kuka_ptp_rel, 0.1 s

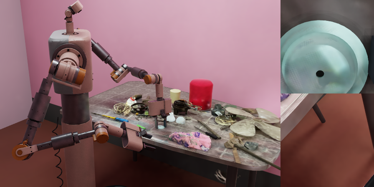R joints 67 -66 -80 -122 41 40 8, 378 -373 88, 85 23 -48, 4 -93 -37, 72. L joints -135 -108 158 -58 -37 83 8, 497 -42 14, 3 -16 -99, -96 -29 2, 49. Camera 128 -1767 863, 13 93 -34, 99 -14 0

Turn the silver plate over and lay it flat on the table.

R: PTP_REL {A1 2.83, A2 0.54, A3 -0.42, A4 1.74, A5 6.68, A6 2.73, A7 1.81}
R: GRIP(69.7)
L: PTP_REL {A1 0.08, A2 1.05, A3 -0.07, A4 -3.29, A5 0.34, A6 0.64, A7 -2.59}
L: GRIP(47.1)
